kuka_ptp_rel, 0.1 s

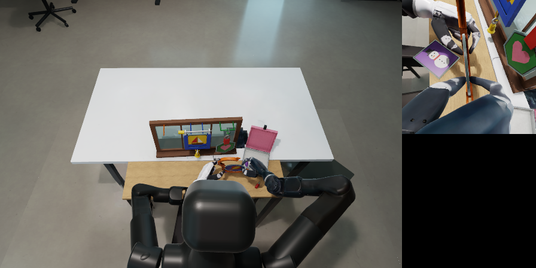R joints -88 -62 115 -31 69 10 -50, 431 -147 163, 17 74 -66, 99 -11 12, 3, tips 1 96 165, 2 126 177, -12 97 120, -32 101 120, -51 103 118. L joints -55 25 -83 -12 -49 18 64, 439 -72 115, 14 -95 -29, 99 10 13, 12, tips -13 114 154, -13 153 160, 5 116 106, 20 117 104, 41 119 104. Camera -81 41 1200, 56 1 -83, 3 -100 1

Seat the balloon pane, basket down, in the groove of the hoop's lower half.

R: PTP_REL {A1 -0.11, A2 0.63, A3 0.94, A4 0.24, A5 0.04, A6 -0.53, A7 -0.47}
R: GRIP(0.0)
L: PTP_REL {A1 0.02, A2 0.06, A3 -0.12, A4 0.01, A5 0.12, A6 0.00, A7 0.07}
L: GRIP(0.0)
